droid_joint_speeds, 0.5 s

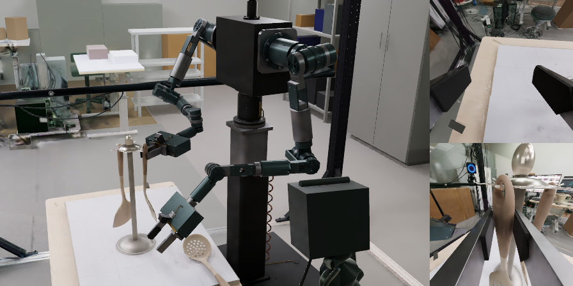R joints -59 97 9 -79 -54 54 85, 533 123 355, 89 44 -7, 45 -89 1, 21. L joints -80 -90 102 -102 15 46 -17, 602 411 179, 74 1 -67, 0 -100 -1, 80. Torso joints 168. Base. Camera 998 1657 978, -41 -85 -34, -90 43 0

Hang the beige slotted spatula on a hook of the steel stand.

[0.22, -0.38, -0.07, -0.23, 0.22, -0.52, 0.10, 1.00, 0.00, 0.00, 0.00, 0.00, 0.00, 0.00, 0.00, 0.00, 0.000, 0.000, 0.000, 0.000]
